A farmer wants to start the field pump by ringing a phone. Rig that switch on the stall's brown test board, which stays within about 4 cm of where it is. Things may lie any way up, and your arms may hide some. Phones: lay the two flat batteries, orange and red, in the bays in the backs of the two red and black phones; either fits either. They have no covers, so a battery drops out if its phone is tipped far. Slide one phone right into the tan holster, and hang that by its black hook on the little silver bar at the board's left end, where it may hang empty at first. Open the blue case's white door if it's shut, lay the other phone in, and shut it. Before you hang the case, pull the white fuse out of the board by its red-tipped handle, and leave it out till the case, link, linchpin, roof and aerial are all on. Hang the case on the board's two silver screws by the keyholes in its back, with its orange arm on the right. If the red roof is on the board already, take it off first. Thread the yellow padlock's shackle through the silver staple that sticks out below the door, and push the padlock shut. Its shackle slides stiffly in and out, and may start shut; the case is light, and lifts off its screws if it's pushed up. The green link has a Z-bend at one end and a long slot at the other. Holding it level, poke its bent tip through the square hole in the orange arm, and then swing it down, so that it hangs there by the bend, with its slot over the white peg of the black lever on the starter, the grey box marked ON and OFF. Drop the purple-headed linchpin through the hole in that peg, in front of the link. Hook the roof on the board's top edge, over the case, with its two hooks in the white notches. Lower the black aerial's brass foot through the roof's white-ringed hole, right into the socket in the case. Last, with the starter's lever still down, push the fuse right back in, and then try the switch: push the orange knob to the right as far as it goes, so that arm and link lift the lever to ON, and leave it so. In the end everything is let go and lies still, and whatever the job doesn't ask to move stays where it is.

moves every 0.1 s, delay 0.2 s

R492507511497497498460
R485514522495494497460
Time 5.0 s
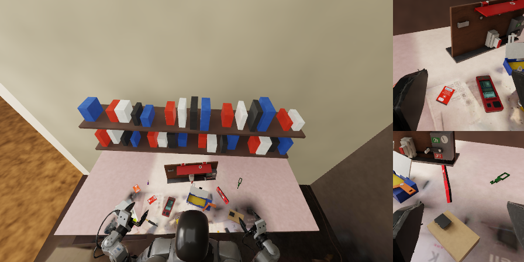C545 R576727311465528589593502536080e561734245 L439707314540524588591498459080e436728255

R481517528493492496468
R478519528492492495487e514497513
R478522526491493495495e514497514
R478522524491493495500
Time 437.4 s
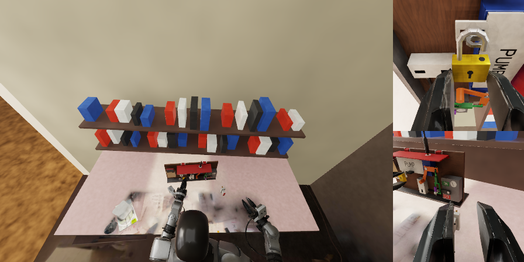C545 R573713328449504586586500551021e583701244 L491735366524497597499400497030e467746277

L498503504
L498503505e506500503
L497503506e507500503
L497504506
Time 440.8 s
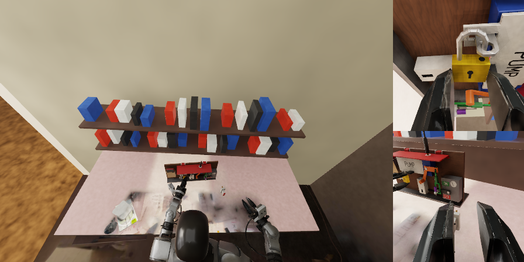C545 R573713328449504586586500551021e583701244 L492737369532501595512401497030e466746280

L501506500500497521490
L499505501500494521490
L498505501500493521490
L497505501499493521490
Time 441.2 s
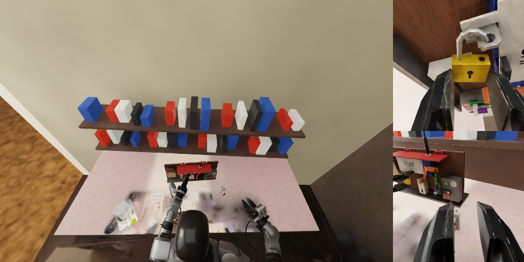C545 R573713328449504586586500551021e583701244 L492740369528509596536407498030e464745281

L497505501499494521490
L497505501498494521490
L496504501498494522490
L495504501498495522490
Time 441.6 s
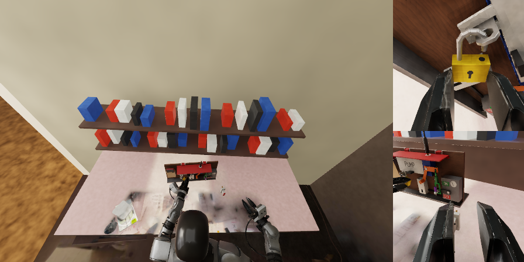C545 R573713328449504586586500551021e583701244 L491741369519515597556417501030e465745282

L496504500498497522490
L496504499498498521490
L497503499499499514490
L498502499499499513490
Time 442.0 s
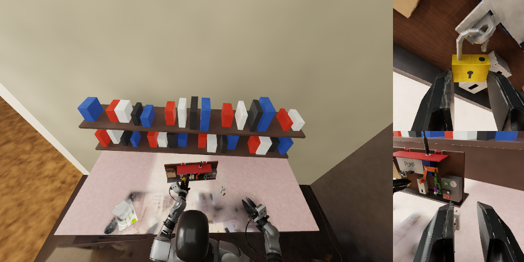C545 R573713328449504586586500551021e583701244 L490743369509520598575435506030e464744284

L497502500498499515490
L497502500498500514490
L497502499498500514490
L497502499498500515490
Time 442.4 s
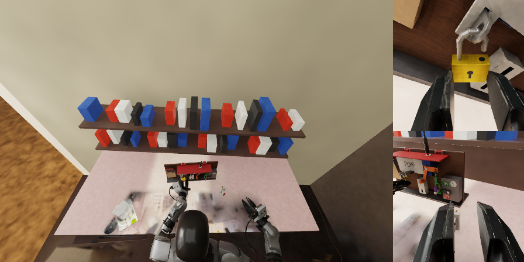C545 R573713328449504586586500551021e583701244 L489744369504522597586449508030e462744285

L497502499498500515490
L497502499498500515490
L496501499498500516490
L497501499498500514490
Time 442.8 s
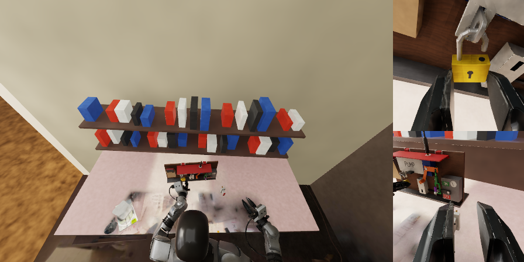C545 R573713328449504586586500551021e583701244 L487745369500524597593464509030e460743287

L496501499498500515490
L495501499497500516490
L496501499498500514490
L498501500499500508490e502500501
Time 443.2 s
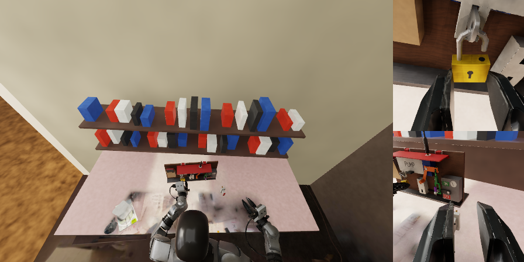C545 R573713328449504586586500551021e583701244 L486745369495525597598482510030e459741289

L500500500500500503490
hold
hold
hold
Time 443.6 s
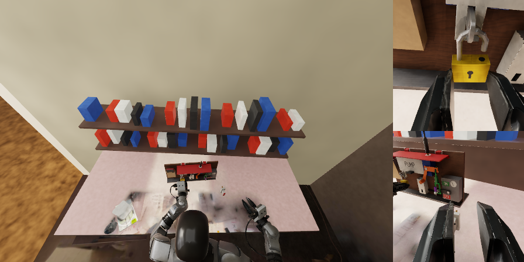C545 R573713328449504586586500551021e583701244 L485745369492525596599492510030e458741290

L500501500499500500515
L500501500499500500515
L498500500500499500510
L498498500
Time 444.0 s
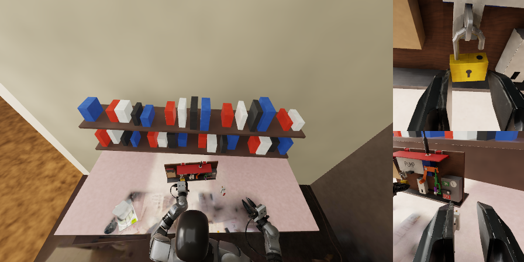C545 R573713328449504586586500551021e583701244 L486746369493527596599492509043e459741290

L498498501
L499498501
L499498501
hold
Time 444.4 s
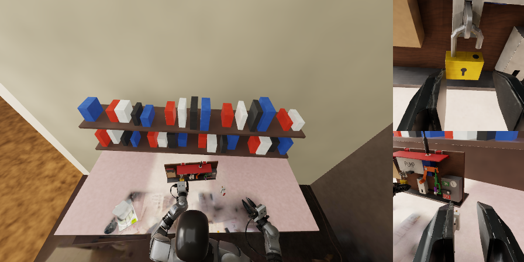C545 R573713328449504586586500551021e583701244 L486746369493527596599492509043e459741290

hold
hold
L500499494500500500536
L501500489500500500536
L502500485500501501522
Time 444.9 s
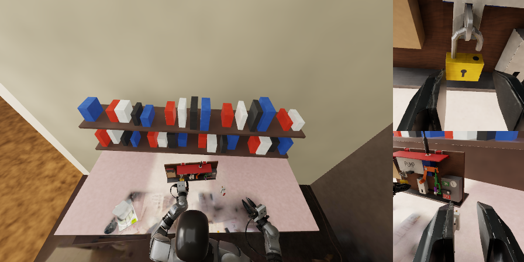C545 R573713328449504586586500551021e583701244 L486745369493526596599491510058e458741289

L503501486
L503501487
L503501488
L502502491
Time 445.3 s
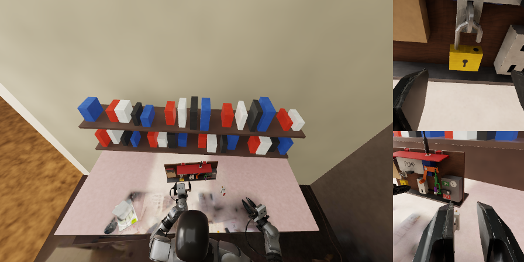C545 R573713328449504586586500551021e583701244 L486745364493525596599491510079e457742287

L501501493501503508500
L500501495502505516500
L499500495503506521500
L500499496503506522500
